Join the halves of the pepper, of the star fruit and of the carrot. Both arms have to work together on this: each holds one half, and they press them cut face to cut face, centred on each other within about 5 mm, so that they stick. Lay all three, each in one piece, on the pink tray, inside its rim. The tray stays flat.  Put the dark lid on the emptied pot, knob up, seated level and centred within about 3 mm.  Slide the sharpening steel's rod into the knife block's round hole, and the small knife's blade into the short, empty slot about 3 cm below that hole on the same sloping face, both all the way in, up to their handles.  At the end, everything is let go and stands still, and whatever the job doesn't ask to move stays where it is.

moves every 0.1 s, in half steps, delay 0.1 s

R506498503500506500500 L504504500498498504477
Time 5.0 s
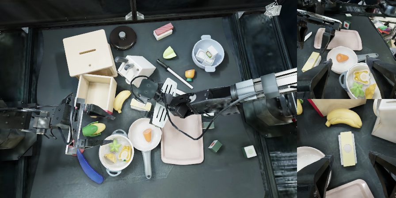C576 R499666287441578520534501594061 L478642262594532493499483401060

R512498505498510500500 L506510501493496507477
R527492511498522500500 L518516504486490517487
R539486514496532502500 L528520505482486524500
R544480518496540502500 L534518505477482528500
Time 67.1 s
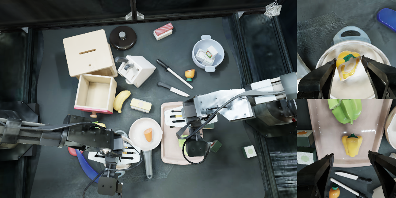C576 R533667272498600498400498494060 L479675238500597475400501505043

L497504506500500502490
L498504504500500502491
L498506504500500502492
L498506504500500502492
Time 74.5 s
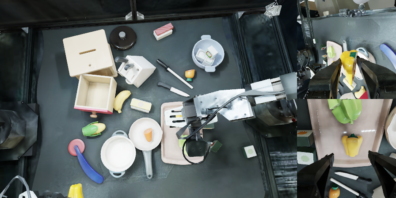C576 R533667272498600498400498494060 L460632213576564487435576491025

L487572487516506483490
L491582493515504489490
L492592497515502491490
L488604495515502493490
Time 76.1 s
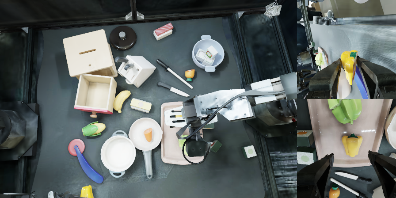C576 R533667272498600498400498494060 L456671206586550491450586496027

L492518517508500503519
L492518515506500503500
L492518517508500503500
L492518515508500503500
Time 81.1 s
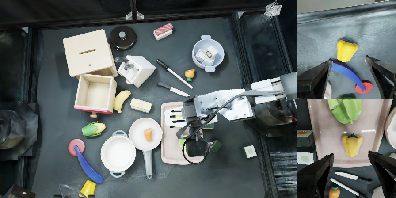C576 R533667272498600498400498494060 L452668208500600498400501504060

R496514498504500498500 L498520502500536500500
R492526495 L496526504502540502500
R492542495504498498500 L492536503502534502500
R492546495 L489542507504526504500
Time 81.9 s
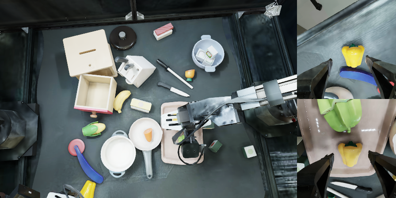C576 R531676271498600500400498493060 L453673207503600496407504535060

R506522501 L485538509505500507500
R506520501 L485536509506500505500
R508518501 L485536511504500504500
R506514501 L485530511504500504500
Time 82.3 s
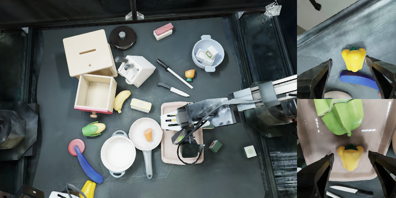C576 R531679271498600500400498493060 L453676207503600496407504535060

R506514501 L483530510503500506500
R506516499 L483532510505500507500
R508514501 L483528510505500507500
R506510501 L485526511504500504500
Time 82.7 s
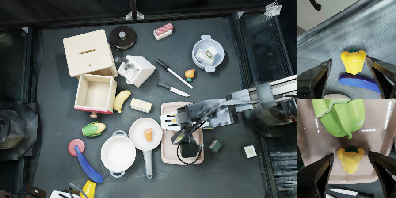C576 R531680271498600500400498493060 L453678207502600496407504535061

R508510501 L485518509504502504500
R508510501 L485516509504500504500
R506508501 L485516509505500507500
R506508501 L483516510505500507500
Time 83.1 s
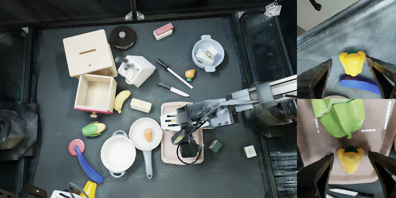C576 R531680271498600500400498493060 L453679207502600496407503535061

R506508501 L487512509
R506508501 L491508505
R506508501 L496504502
R506508501
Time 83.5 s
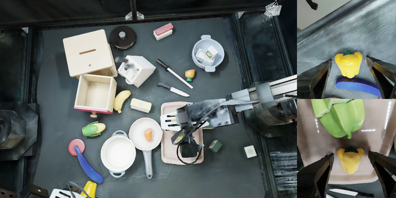C576 R531680271498600500400498493060 L452681208500600498407501536061

R506508501
R506508501
R506508501
R506508501 L498502498
R506508501 L501504494
R506508501502500498460 L502504496500500500460
R508510501502500498460 L502504496500502500460
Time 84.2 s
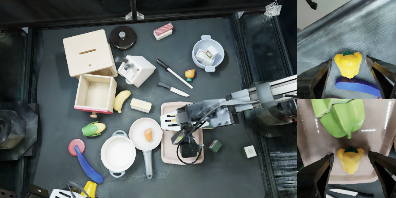C576 R531680271497600501400497493047 L452681208500600498406501535049

R508508499502498498460 L498500496500502500460
R510508501500500496460 L500500496500500500460
R508508501500500498460 L500500496500500500460
R510508501500500496460 L500500496498500500460
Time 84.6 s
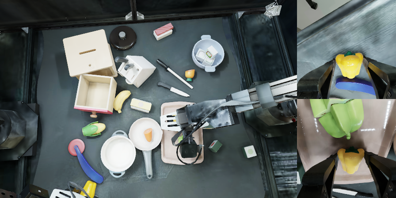C576 R531680271497600501400497493043 L452681208500600498406501535046

R508502501 L500494496
R508498501 L500490496
R510472501 L500462496
R508446501 L502436496
R500426498 L509418493
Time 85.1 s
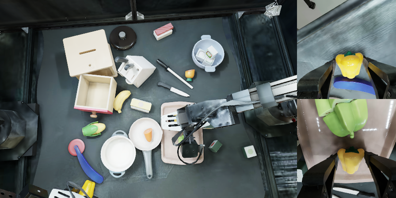C576 R533678272501600502400501493043 L450678209497600500406498535046

R490420497 L513414489497502494490
R490436497 L513430489497500494490
R490452497 L513446489497500494490
R490468497 L513464491494500495490
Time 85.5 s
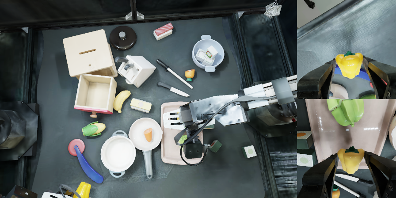C576 R533669272501600502400501493043 L450669209498600500406498535046

R490478497 L513472489495500493490
R490484497499498506490 L513478491495500493490
R490486497 L513478489495502493490
R490486497 L513480491495502493490
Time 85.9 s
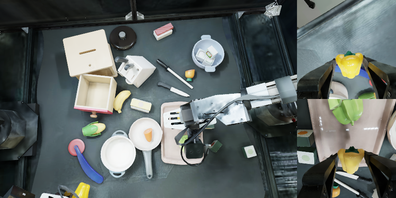C576 R533667272501600502400501493043 L450668209498600500406498535046

R490486495 L513480491497500494490
R490488497 L511484491
R494492499 L509490495
L502496498
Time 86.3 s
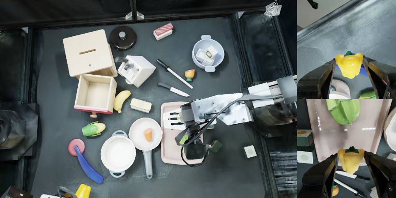C576 R532666271499600502400499492043 L451665208500600498406501535046

L500498498
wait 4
R498496500494502501490 L506498505500498496490
R498492500490500503490 L511496509503496492490
R494480501477502510490 L526490521506490482490
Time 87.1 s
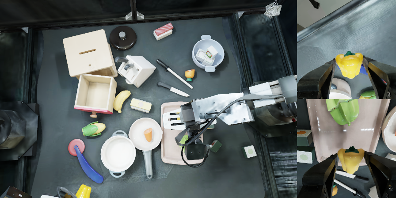C576 R532665270498600499400498490043 L453664208503600499406503534046

R491472505469504513490 L535488532510484475490
R495468510462506514490 L540486538513480469490
R499470508458506514490 L540488544515480467490
R499468506456506514490 L542488544515482465490
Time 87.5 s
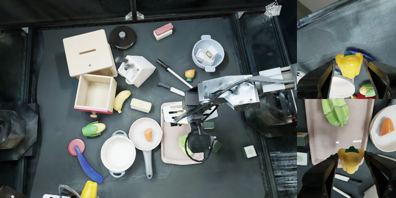C576 R529658270488597478402485490043 L460661213520598506404519523046

R498468504457508512490 L544488546515482465490
R498468502457508512490 L544488546515482465490
R498470502455506512490 L544486546517482466490
R498470502455506512490 L544486546517482466490
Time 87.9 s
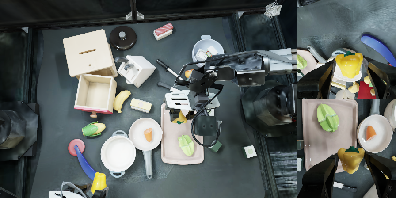C576 R526651270478587455404473495043 L469657220540590517408538512046

R500468502453506511490 L544486546517482468490
R498466502453506511490 L544490546519482468490
R498468500453506509490 L542492546519482468490
R498470500453504509490 L542496548521480468490
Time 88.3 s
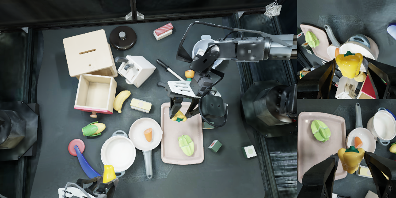C576 R525643270469570435407462503043 L478651227556578530418558503046

R498470500451504509490 L542496548521480470490
R496470502451504509490 L542496548521480470490
R496470502451504507490 L544492546521482468490
R496472502453504507490 L548488545519480466490
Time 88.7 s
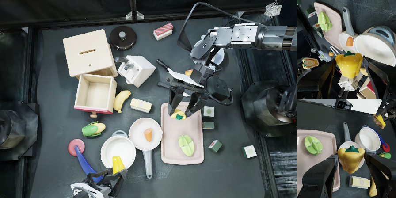C576 R523636270464548420411455513043 L485649234565562544432573499046

R498470502453504507490 L552484547519478466490
R498480502463504504490 L551484549519478466490
R500488504472504501490 L551484551519478466490
R502500504482504498490 L551482551517478466490
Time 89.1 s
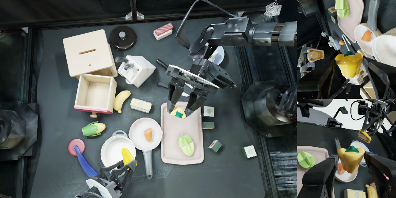C576 R522630270462530413414453521043 L493646240570545556447585497046

R504506504488504495490 L549482551517476466490
R504508504493504493490 L551482551517476466490
R506510503493502493490 L549480549520476464490
R504510504493504493490 L549480549520476464490
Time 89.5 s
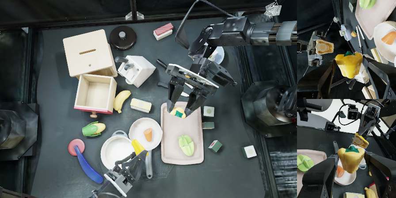C576 R521630270461526412415452523043 L502641248568523570469595499046

R504510504495504493490 L547480549518478464490
R504506504496504496490 L547478551518478464490
R502504502 L545478551518476464490
L544480548517476466490
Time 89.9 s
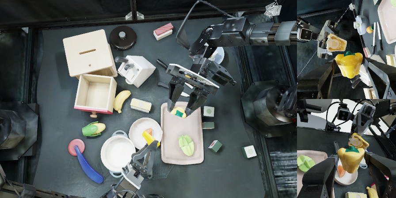C576 R522630270461525412415455525043 L510637255560502580491599505046

L540482542515480469490
L531486535512484475490
L525488529510486479490
L522488526510488483490
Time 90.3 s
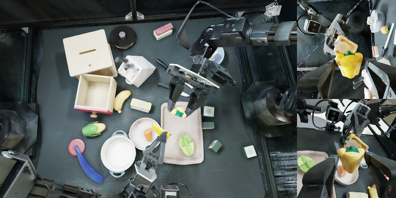C576 R522631270460525412414455526043 L516635260551488585505599511046

L518492524508490485490
L514490521507492487490
L512492521507492487490
L508494517505494490490
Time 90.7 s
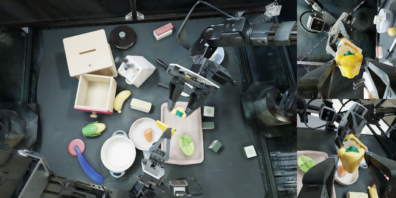C576 R522631270460525412414455526043 L519633262545482587512598514046

L508496517505494490490
L510494517505494490490
L510494517505496490490
L507496515505496494490
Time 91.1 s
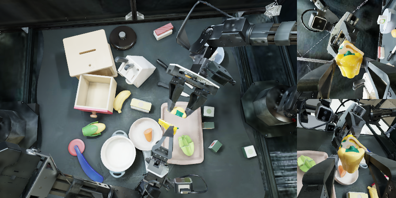C576 R522631270460525412414455526043 L521632264542479588516597516046

L503496512
L501498508
L499498508
L499498508
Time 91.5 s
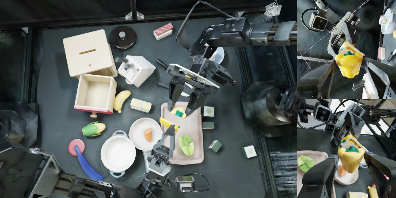C576 R522631270460525412414455526043 L521632264541478588517597516046

L499498508
L499500506
L499500506
hold
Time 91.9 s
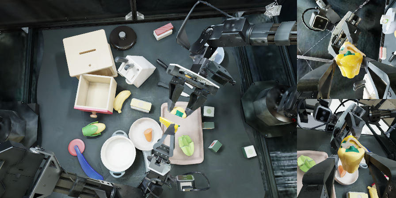C576 R522631270460525412414455526043 L521632265541477588517597517046

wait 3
R497502494 L502500504
R493500489 L507500511
R493502485 L507498515
R494504483 L507498515
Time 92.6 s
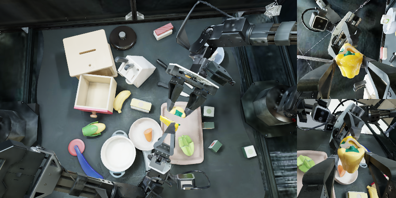C576 R521631270459525412415455527043 L521632267541476588517597518046

R496504482 L507496511
R494504481 L509494511
R494500481 L509496513
R494500479 L509494515
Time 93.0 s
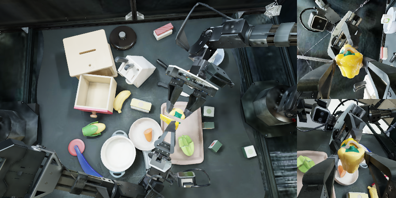C576 R521631269460525412414456526043 L521632267541476588517597518046

R494500481 L509494515
R494500481 L508494517
R494500483 L508494517
R494500483 L509492515
R494500483 L509492515
R494500483 L508494517
R494498483 L506492517
R495498485 L507494513
R497498488 L507494513
R497496492 L505494509
R497496494 L503496508
R497496494 L503496506
R497496494 L503496506
R497496494 L503496506
R497496494 L503496506
R497498494 L503496506
R497496494 L503496506
R496498496 L503496506
R496498496 L503496506
R496498496 L503496506
R496500496 L501496506
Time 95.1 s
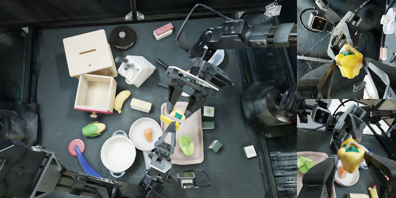C576 R521631268460525412414456526043 L522632267541476588517597518046

L502498504
R498498500 L502498504
L502498504
R498498500 L502498504
R498498500 L500498504
R496498502 L500498504
R498498500 L500498504
L502498504
R496498502 L500498504
R498498502
L500498502
R498498502 L498500502
R497498506
R500498504
R500498504
R500498504
R500498504
R500498504
R500498504
R500498504
R500498504
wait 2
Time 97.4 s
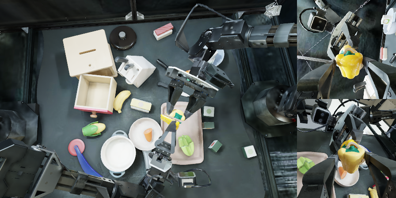C576 R521631269460525412414456526043 L522632267541476588517597518046

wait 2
R498500498
L500500500
R497502494 L502498504
R495504491 L503498508
R495504487 L505496511
R494504483 L507494515
R494504483 L506494517
R494504481 L508494517
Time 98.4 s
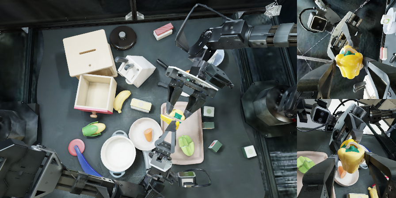C576 R521632269460526412414455526043 L522632267541477588517597518046

R494504479 L508492517
R494502481 L508492517
R496502482 L506492519
R496502482 L506492519
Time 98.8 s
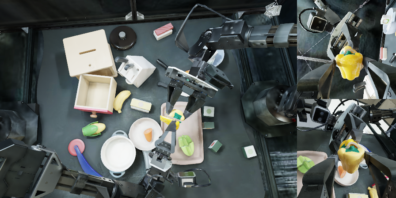C576 R521632269460526412414455526043 L522632267541477588517597518046

R496502482 L506492517
R496502482 L506492517
R496502482 L506492517
R496502482 L506492519
R496502482 L506492517
R496502482 L506492517
R496502482 L506492517
R496502482 L506492517
R496502482 L506492517
R496502482 L506492517
R496502483 L506492517
R496502482 L506492519
R496502482 L506490517
R498502484 L506492517502502500490
R497502486 L504492517502504500490
R497502490 L505494513502510500490
R499502494 L503494510500514500490
R499502494 L501494508502516500490
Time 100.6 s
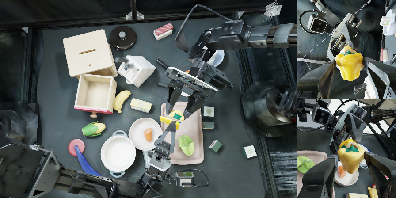C576 R521632269460526412414455526043 L522632267546476586517597518046

R498502496500500500490 L501496506502516502490
R498502496 L502498504502512502490
R498502496 L500496502500510500490
R496500496498502500490 L500494504500508498490
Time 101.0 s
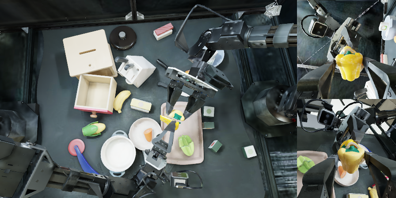C576 R521632269460526412414455526043 L522633267552476582516597518046

R496498496498506500490 L500492502498508498490
R497494494498512500490 L500488502498512498490
R497490494496516500490 L500484502496518498490
R495484493494524499490 L498480500496524498490
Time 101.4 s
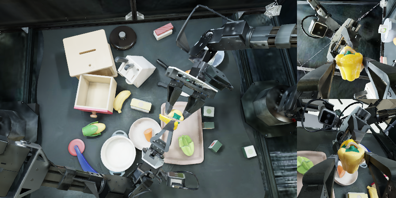C576 R520632269457526414416455529043 L521632267556477579518597516046

R495484493492528497490 L498478498496528498490
R493480493492534497490 L496476498494534497490
R493480493490536497490 L496476498494538497490
R490478495490540499490 L496474498494540497490
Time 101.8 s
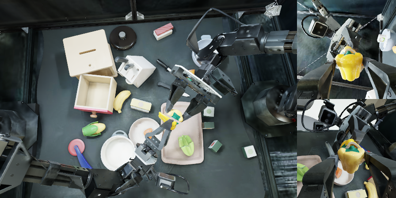C576 R519628268441523423423456546043 L519628266571479567522597508046

R490478497490542499490 L496474498494540497490
R488480497490542497490 L496476498494540499490
R490480499488540497490 L496478498496538500490
R492486501488538497490 L495482493496536500490
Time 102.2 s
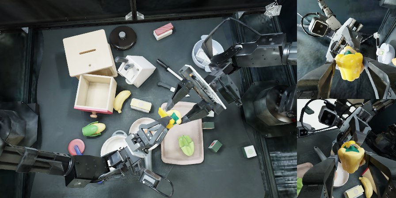C576 R517623267424520438436458564043 L518623266584480550524597499046

R492488501490536497490 L495484491496534500490
R494492501492530495490 L495488491496530500490
R494496501492526495490 L497490492498526500490
R496500502494518495490 L499498494498518500490
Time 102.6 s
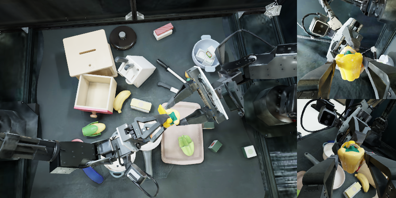C576 R516620267415518450448461575043 L517620266591481536524597492046

R498504504496512496490 L501500492498512500490
R500508502498506496490 L501502494500506500490
R500510502 L503504492
R500512502 L503506492
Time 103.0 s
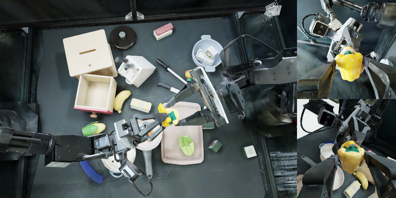C576 R516619267412518456452462580043 L516619266593480531523597491046

R500512502 L503506492
R500512502 L503506494
R502512502 L503506494
R502512502 L503506494
R500514502 L503506492
R500514502 L503506492
R502512502 L503506492
R502514502 L503506492
R502512502 L503506492
R502514502 L503508492
R502512502 L503506494
R500510502 L501506494
R502510502 L498504496
R502506502500500498490 L496502496
R502504500 L498502496
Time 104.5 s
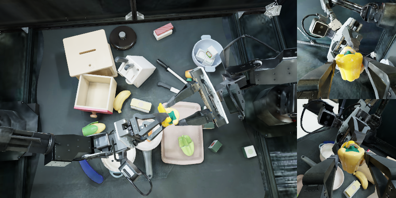C576 R516619268412518456453462580043 L516619266593481530523597491046

R504504500 L496504496
R504504500500498500490 L496502496
R504504500 L497504494
R502506498 L496506496
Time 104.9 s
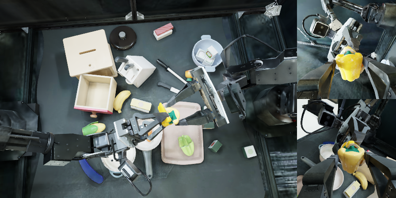C576 R516618268412517456453462580043 L516618266594480529523597491046

R502510498 L496510496
R502508500 L498508496
R502508500 L498508496
R502508498 L500506496
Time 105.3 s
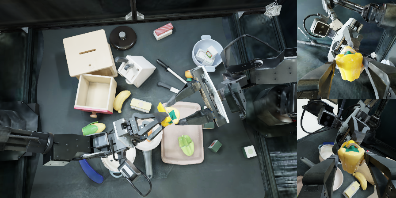C576 R516618268412517456453462580043 L516618266593480530524597491046

R502506498 L500506496
R502506498 L500506496
R502506500 L500506496
R502504500 L500506498
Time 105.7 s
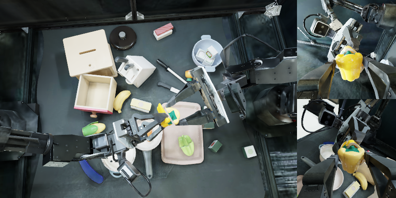C576 R516619268412517456453462579043 L515619266593480530523597490046

L502504500
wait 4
R502500502 L500500500
R504500502 L496500500
R504498502 L496500500
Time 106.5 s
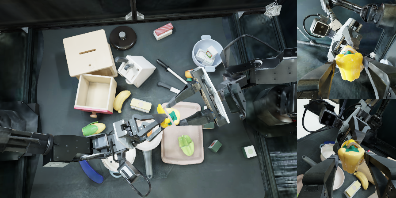C576 R516619268412518456452463579043 L515619266593481530523597490046

R506498503 L494500497
R504496502 L494500497
R504498500 L494498495
L496498496
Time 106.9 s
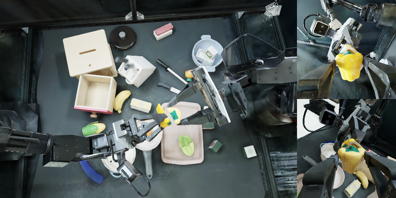C576 R517619268412518456452463579043 L515620266593481530523597491046

L496496496
R500494500 L497498494
L497498494
R500496500 L497496494
L498496496
L500496496
